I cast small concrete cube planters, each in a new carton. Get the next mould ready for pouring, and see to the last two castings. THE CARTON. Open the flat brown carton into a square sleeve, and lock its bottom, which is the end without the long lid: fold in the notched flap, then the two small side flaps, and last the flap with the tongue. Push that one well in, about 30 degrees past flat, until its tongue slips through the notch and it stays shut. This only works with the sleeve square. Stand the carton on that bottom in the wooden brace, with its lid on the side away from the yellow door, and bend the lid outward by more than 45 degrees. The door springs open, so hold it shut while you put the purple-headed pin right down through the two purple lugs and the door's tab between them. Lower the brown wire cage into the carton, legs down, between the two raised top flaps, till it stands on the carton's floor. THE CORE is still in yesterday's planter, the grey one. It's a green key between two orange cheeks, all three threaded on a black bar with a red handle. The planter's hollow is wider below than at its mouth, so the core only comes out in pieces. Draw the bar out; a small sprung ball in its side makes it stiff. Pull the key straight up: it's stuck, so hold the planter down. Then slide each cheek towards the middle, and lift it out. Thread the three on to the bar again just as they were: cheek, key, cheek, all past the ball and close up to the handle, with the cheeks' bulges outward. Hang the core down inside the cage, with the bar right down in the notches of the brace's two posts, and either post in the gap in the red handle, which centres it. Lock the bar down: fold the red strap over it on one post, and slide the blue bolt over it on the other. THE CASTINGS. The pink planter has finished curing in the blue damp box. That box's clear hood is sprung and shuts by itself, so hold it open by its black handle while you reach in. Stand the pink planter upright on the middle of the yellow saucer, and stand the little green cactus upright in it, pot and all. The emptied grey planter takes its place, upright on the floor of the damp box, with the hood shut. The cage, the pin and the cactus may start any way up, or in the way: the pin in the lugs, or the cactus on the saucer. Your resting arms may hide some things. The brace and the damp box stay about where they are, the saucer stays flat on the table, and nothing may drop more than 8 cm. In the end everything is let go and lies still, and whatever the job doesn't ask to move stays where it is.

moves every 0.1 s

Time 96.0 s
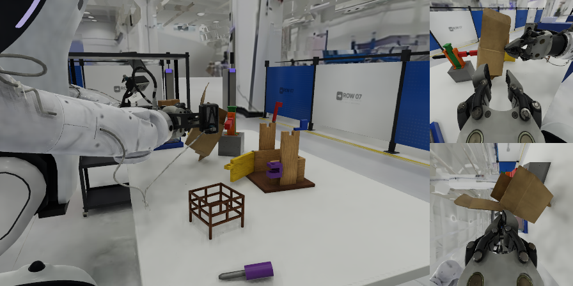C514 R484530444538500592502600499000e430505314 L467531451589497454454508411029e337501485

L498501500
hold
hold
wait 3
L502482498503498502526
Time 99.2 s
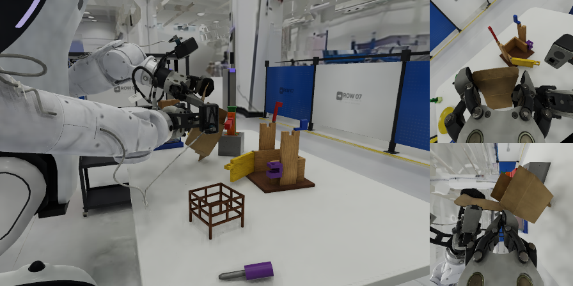C514 R484530444538500592502600499000e430505314 L500517438590539480466533412089e367516469

L500500499500500500488
L500500499500500500488
L500500498500501500488
L500500498500501500488
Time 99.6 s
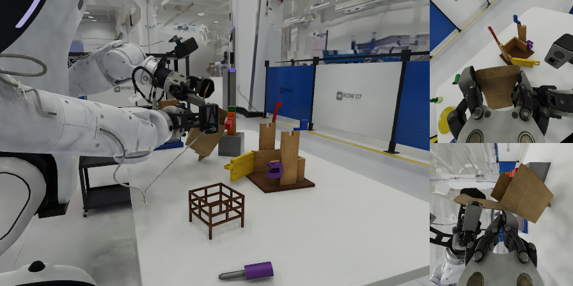C514 R484530444538500592502600499000e430505314 L500517438590540480466533412078e367516469

L500500499500500500488
L500500499500500500494
L500500499500500500494
L500500499500500500494
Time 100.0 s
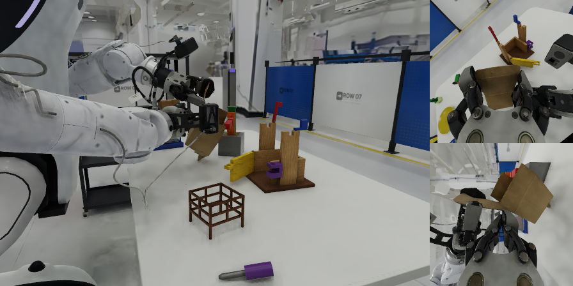C514 R484530444538500592502600499000e430505314 L500517438590539480466533412078e367516469

L500500499500500500504
hold
hold
hold
